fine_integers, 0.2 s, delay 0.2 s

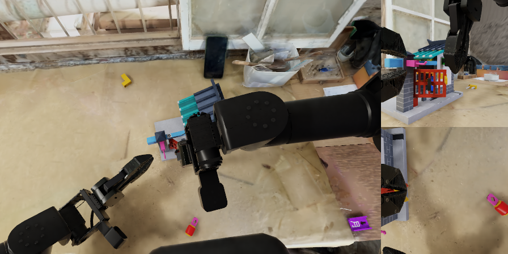R 323 6 109, 11 9 -99, -18 98 7, 0. L 339 124 120, 64 -77 -1, -1 1 -100, 22. Camera 164 16 718, 40 -3 -91, -7 -100 0
32321,617,10878,-2628,30099,1289,0,33882,12408,11983,-6606,18291,-18122,2217

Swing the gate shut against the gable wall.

33148,2122,10889,-2620,30107,1265,0,33882,12408,11983,-6605,18289,-18116,2314
